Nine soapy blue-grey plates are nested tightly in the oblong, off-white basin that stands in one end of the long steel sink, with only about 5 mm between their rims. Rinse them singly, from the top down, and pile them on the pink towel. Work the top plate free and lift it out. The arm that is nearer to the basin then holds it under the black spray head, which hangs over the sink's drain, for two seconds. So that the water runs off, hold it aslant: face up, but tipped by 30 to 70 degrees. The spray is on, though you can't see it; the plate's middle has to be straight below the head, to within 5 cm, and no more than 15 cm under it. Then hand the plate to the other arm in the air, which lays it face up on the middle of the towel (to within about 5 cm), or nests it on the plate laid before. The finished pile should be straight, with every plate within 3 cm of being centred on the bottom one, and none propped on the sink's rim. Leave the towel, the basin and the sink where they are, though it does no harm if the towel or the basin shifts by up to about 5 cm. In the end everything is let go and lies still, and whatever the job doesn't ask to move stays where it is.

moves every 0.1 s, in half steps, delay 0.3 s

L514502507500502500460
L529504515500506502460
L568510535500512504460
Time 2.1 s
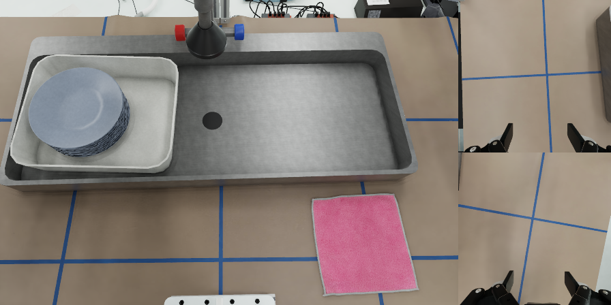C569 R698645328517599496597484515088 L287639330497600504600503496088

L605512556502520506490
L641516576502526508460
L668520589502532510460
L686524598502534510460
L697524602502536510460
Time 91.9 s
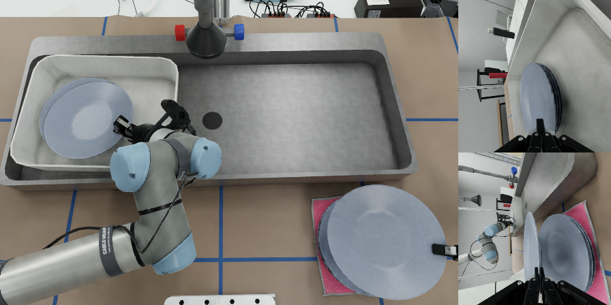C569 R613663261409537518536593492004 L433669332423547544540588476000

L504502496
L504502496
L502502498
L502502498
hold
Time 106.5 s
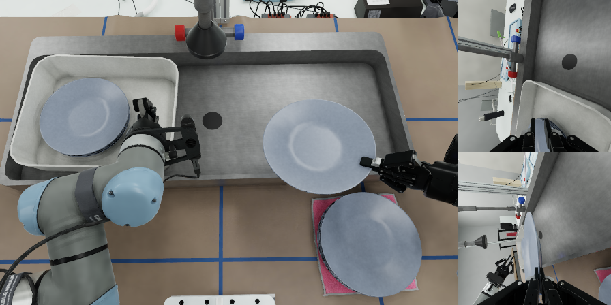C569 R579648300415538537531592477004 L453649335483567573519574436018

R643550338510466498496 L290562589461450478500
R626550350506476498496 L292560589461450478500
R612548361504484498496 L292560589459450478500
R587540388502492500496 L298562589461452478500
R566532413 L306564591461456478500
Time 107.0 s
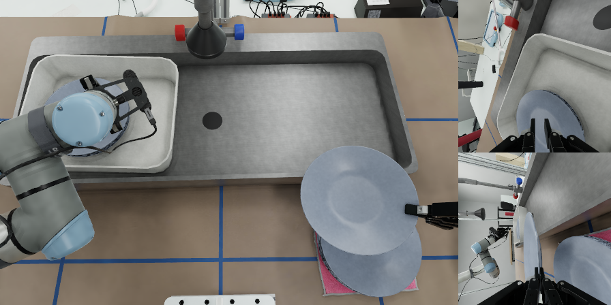C569 R602655276410537522536593490004 L422659349473581551544558431018

R544520442 L324568592465466479500
R526512465 L340572593469474479500
R515506479 L366572590473484479500
R507504488 L384572587477490479500
R504502492 L411560572483496483500
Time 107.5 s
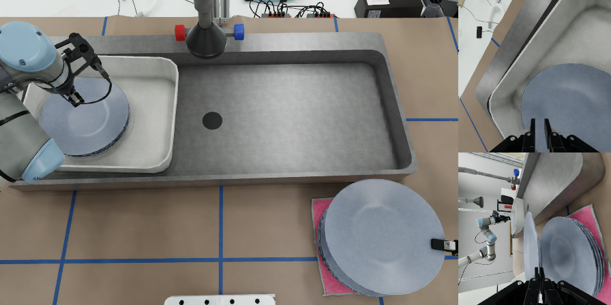C569 R612660262409537519536593493004 L393669363474592528564538434018

R502502494 L432548557487498487500
R502502496 L456532536492498492500
R502502496 L473520521494500496500
R502502496 L484510511
L492506506
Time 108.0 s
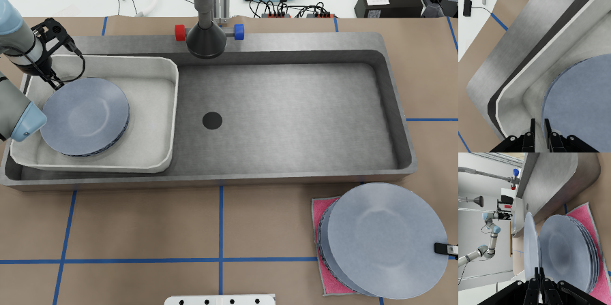C569 R613661261409537519536593493004 L379678374481597518570526433018

L494504502
L496502502
hold
hold
hold
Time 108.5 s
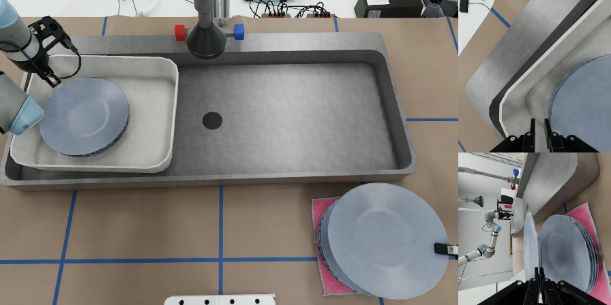C569 R613661261409537519536593493004 L377679375482597516570524433018

hold
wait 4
L498506502502500500482
L496514504502500500482
L494526506502500500482
L492538506
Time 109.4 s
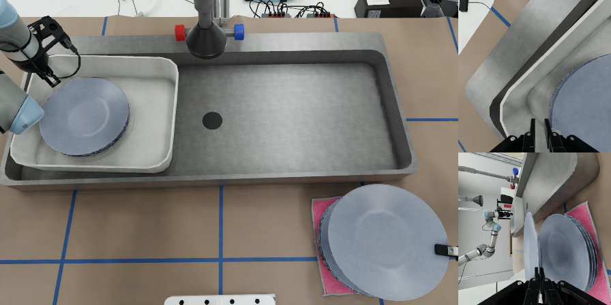C569 R613661260409537519536593493004 L377679376482597516570524433018

L498538500500500500493
L504532496
L513522487
L519516481
L527512475
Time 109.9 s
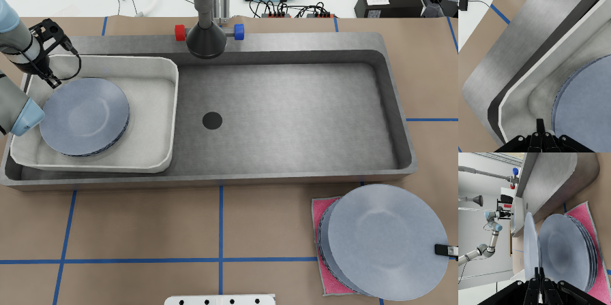C569 R613661260409537519536593493004 L376683377482597517570524433000

L531512471
L531512467
L532514465
L532514465
L530514465
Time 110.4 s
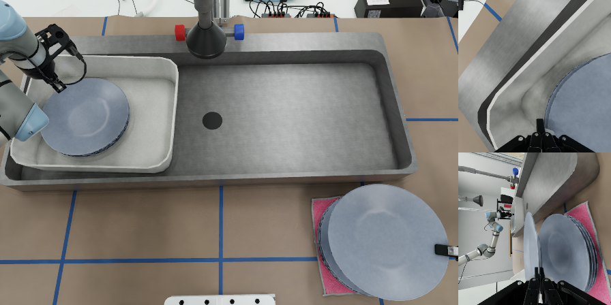C569 R613661260409537519536593493004 L379685374482597517570525433000

L523506471
L517500477
L519482475
L525466471500500502500
L546448452506498508500
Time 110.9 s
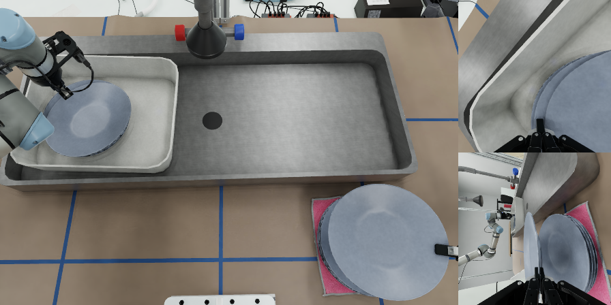C569 R613661260409537519536593493004 L383686370482597517570525433000

L565434433511498512500
L592440416519494525500
L614448403528490537500
L632462394536484548500
L643470390542480556500
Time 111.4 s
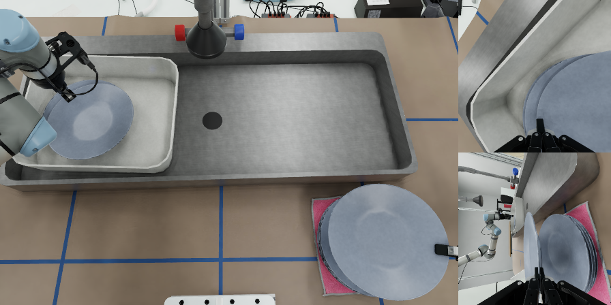C569 R613661260409537519536593493004 L390679364479596520570529434000

L653474389547478560500
L657476387549478562500
L661478387549478564500
L663478385549478564500
L644482400542482556500
